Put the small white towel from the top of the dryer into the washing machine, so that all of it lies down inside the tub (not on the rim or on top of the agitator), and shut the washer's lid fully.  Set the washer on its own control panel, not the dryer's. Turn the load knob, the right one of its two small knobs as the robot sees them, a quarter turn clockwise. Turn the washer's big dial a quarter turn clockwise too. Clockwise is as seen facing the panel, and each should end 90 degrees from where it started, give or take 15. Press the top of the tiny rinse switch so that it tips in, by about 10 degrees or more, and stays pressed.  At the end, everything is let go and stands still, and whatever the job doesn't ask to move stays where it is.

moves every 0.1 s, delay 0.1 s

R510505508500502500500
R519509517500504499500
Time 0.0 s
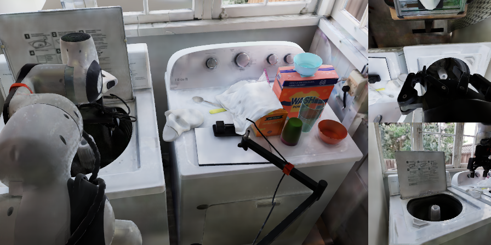C546 R433688413496600497400496493083e449604297

R530514526500506499500
R538516532500507499500
R540516534500507498500
R540516535500507498500
R540516536500507498500
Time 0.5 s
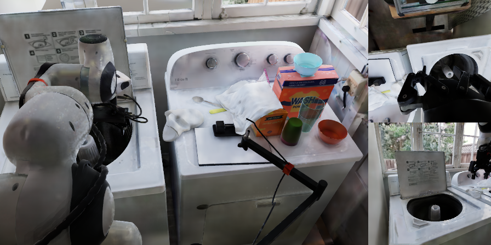C546 R444694422496600498400496502083e448602305

R539515536500506498500
R540515536500506498500
R541515536500506498500
R541515536500506498500
R541516536500505498500
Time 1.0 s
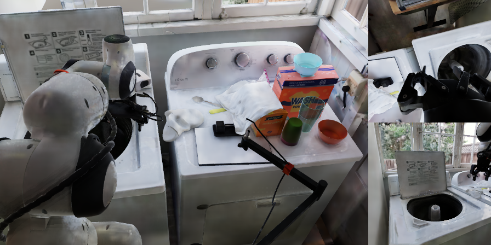C546 R456700432496600499401497513083e448600318

R541516536500505497500
R541516536500505497500
R541517536500505497500
R542517536500505498500
R541517535500505498500
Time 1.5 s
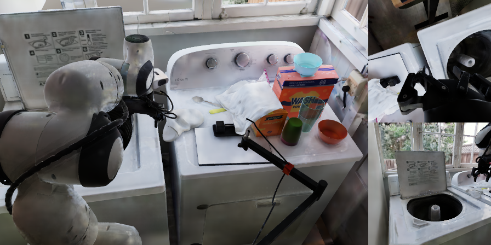C546 R468705442498600499402498521083e449600331

R540520535500505498500
R538522535501504499500
R535522533501503499500
R526517526
R521516522
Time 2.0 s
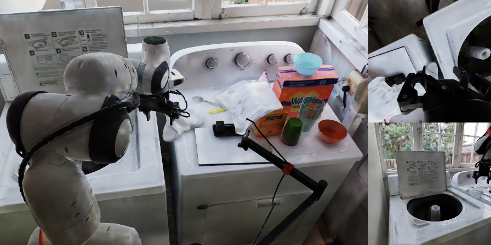C546 R482714453501600499404501528083e451603346

R516515519
R515514517
R514512515
R513511513
R511508511
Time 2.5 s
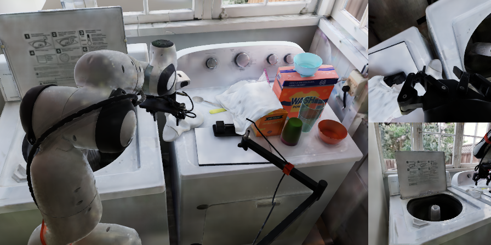C546 R486718457501600499404501529083e452605353

R510507510
R509506510
R509506509
R509506509
R507505507
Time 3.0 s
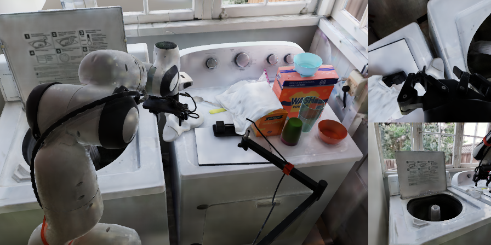C546 R489721459501600499404501529083e453607356

R506503506
R504501505
R504499504
R504499504
R503499504
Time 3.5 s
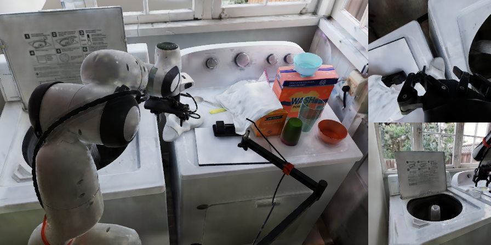C546 R490722460501600499404501528083e453607358

R503500503
R502500502
hold
hold
hold
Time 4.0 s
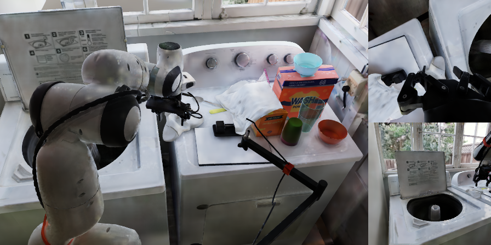C546 R491722461500600500404500527083e453608358

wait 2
R499515503
R498529507
R498529506
R497537506
R496537506
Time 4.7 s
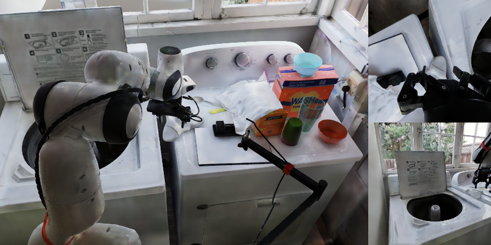C546 R491728462500600500404500528083e454610361

R495535506
R495525505
R496522503
R496518502
R497516502
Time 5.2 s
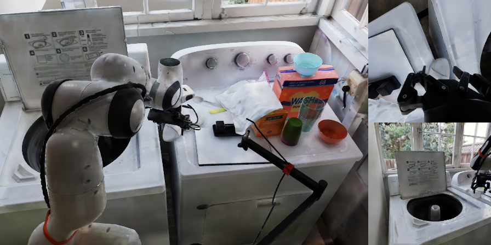C546 R491740464501600500404501528083e454613368

R497512501
R496511501
R496509500
R496509500
R496510500
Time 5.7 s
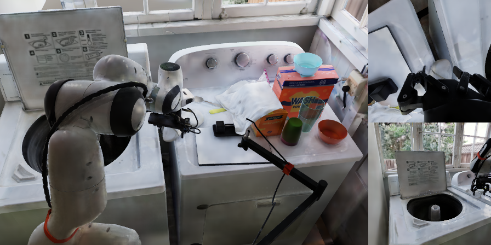C546 R491744464501600500404501528083e454615371

R496511500
R496510499
R497507499500500501460
R497504499500500501460
R497501499500500501460
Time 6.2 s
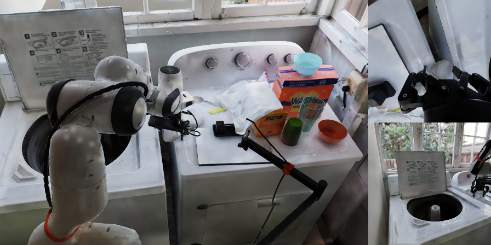C546 R491747465501600500404501528070e454616372

R496499498500500501460
R494502496499500501460
R492504494499500501460
R491506493498500501460
R491507493498500501469
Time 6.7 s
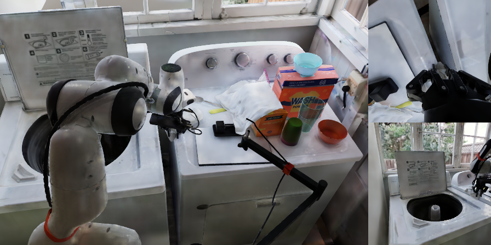C546 R492745466501600501404501528026e455616372

R491508492498500501478
R495505491498500501483
R495505491498500501483
R495505491498500501483
R495505491
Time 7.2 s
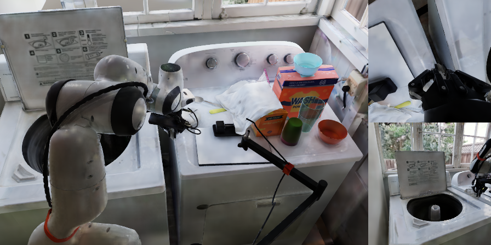C546 R491745466501600501404500528017e454616371

R495505491
R495505491
R495505491
R495505491
R495505491
R495505491
R495505491
R495505491
R495505491
R495505491
R495505491
R497490493
R499476495
R503453497
R506432500
R510418500
R511412499498500500485
R511413497498500499486
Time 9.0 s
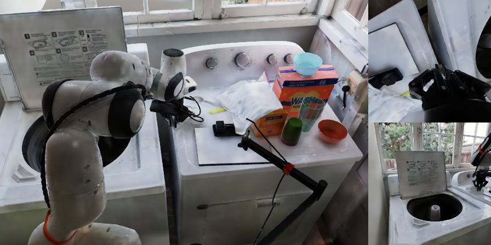C546 R493729469499600502404499528014e454613367

R510416497497500499486
R504419496497499499486
R499421495497498498490
R480431490497496498490
R463440484497494498490
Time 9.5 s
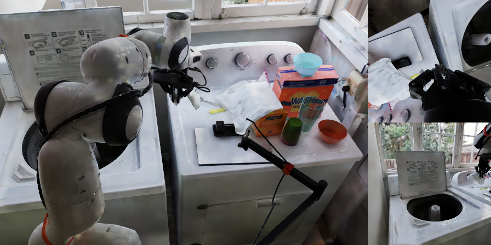C546 R495699472498600503404498527013e454608359

R451461480496493498490
R447477477496493498490
R449490474497494498490
R464497475497497497490
R465501473497497497490
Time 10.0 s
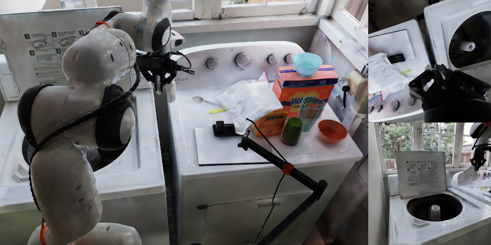C546 R477686470497600501401497515013e450605352

R464501472498497497490
R458502472499497497490
R466500475499498497490
R465500476500498497490
R464501476500497497490
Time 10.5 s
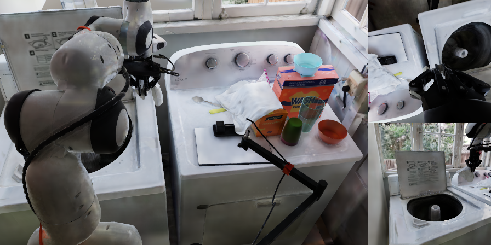C546 R463687465497600499400497508013e448603347

R459502476501497497490
R468502479501498496490
R467502478501498496490
R465502477501497496490
R461502476501497497490
